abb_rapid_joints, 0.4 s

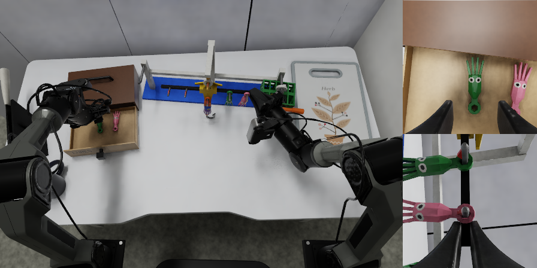R joints 15 111 -36 -16 -69 -81, 418 -120 157, 83 55 -7, 14 -8 99, 8. L joints 8 105 -66 6 40 -8, 388 362 78, 28 6 -96, 23 -97 1, 40. Camera 3 -5 844, 40 4 -92, 0 -100 -4
T_ROB_R: MoveAbsJ [15.0,111.1,-35.8,-16.1,-68.9,-80.7], vmax, fine, tool0;
T_ROB_R: g_MoveTo 7.6;
T_ROB_L: MoveAbsJ [8.5,105.1,-66.1,6.0,39.5,-7.5], vmax, fine, tool0;
T_ROB_L: g_MoveTo 40.3;

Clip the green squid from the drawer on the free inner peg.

T_ROB_R: g_MoveTo 0.0;
T_ROB_L: MoveAbsJ [8.6,106.6,-65.5,5.9,37.9,-6.9], vmax, fine, tool0;
T_ROB_L: g_MoveTo 40.5;
